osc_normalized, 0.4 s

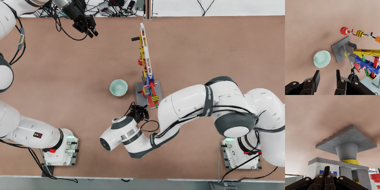R 185 20 120, 67 -47 -57, 58 81 1, 0. L 500 293 364, -27 -48 -84, -17 -83 53, 36. Camera -124 9 1060, 38 3 -93, 2 -100 -3

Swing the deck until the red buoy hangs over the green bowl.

[0.000, -0.003, -0.001, 0.000, 0.000, 0.000, 1.00, -0.001, -0.002, 0.000, 0.000, 0.000, 0.000, 0.18]
